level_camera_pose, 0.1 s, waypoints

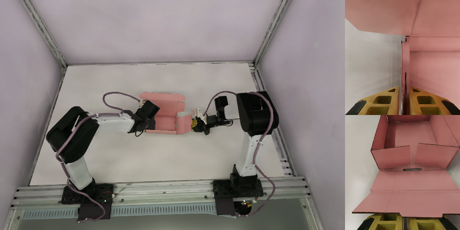R 94 879 483, -89 46 2, 4 4 100, 0. L -119 863 503, 3 83 56, 100 1 -6, 6. Camera 900, 1 85 53, 100 -1 0
R523720371411546502504504600000 L470716376503583556600501494006

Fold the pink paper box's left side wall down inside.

R518716373411545505506501600000 L470716376502583556600501495000
